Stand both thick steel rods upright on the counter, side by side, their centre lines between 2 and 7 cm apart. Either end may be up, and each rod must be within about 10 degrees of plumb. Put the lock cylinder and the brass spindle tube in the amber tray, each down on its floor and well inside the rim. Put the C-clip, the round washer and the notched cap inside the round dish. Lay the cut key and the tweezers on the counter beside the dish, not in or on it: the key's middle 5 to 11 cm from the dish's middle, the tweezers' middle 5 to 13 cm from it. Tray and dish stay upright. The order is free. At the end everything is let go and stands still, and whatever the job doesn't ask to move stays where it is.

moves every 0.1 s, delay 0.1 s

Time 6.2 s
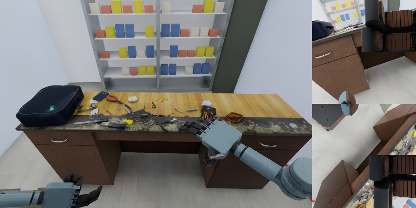C538 R546625340507599511526509404144e644577286 L408675325466546582594510533147e392628244 E500537

L509489515506505503500e497498507
L514483522509507505500e495497509
L520477526512510507500e493496512
L525471529515512509500e492494514
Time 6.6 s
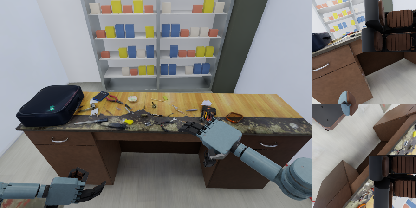C538 R546625340507599511526509404144e644577286 L414668334473532591596514524147e390627248 E500537

L529466529517513509500e490493516
L535461528520516510500e488491518
L540458524521517511500e487489519
L544456518522518510500e485488520
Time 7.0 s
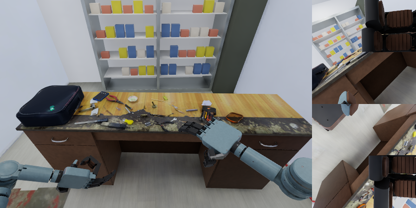C538 R546625340507599511526509404144e644577286 L429652346492501600597524508147e385623255 E500537

L547456511523519510500e484486519
L548457502523519510500e483484519
L548459492523520508500e482483518
L546463484522520508500e481481517
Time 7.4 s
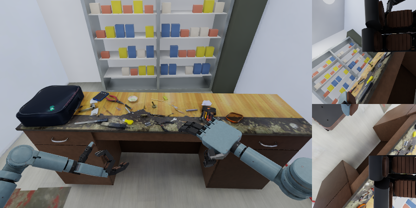C538 R546625340507599511526509404144e644577286 L449634348523467592592538490147e378617263 E500537

L543468474521521508500e480479517
L539473467520521506500e480478515
L533480463517519505500e481478512
L528484458516519505500e481477511
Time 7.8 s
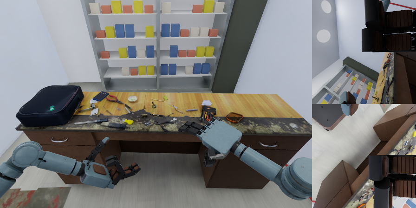C538 R546625340507599511526509404144e644577286 L467622335552447567582552477147e370608269 E500537

L521489456514518504500e482477509
L515492456511516503500e483478507
L510495457509514503500e485479506
L507497460508513503500e486480505
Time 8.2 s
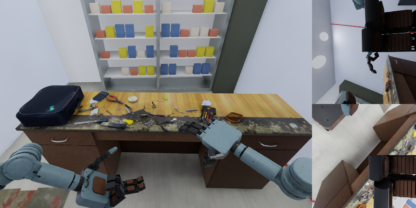C538 R546625340507599511526509404144e644577286 L475618315569440541572561468147e362599272 E500537

L503498464506511502500e488482503
L501499470504509501500e489485501
L499500475503507501500e491488501
L499499482502505501500e494491500
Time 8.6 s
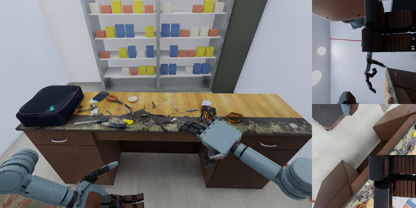C538 R546625340507599511526509404144e644577286 L476617302575439526566565462147e358592273 E500537

L499500490501503500500e496495500
L500500497e498498500
hold
hold
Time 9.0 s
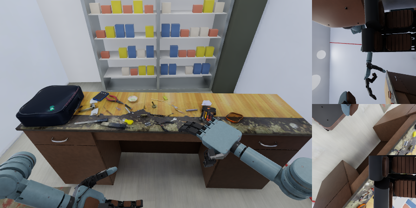C538 R546625340507599511526509404144e644577286 L475617299576439523565566461147e356590273 E500537

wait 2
B505502500
B509504499
B514506499
B516508500
B517508500
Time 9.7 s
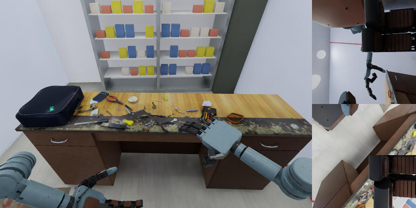C536 R545625343507599511526509404144e642577288 L473618302576439522564566461147e354591277 E500537

B517508500
B517508500
B517508500
B517509500
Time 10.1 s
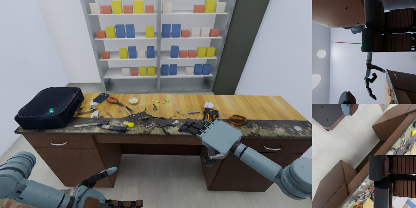C538 R546629342507599511526509404144e643581287 L474622301576439523565566461147e355595275 E500537

B517509500
B517509500
B517508500
B518508500
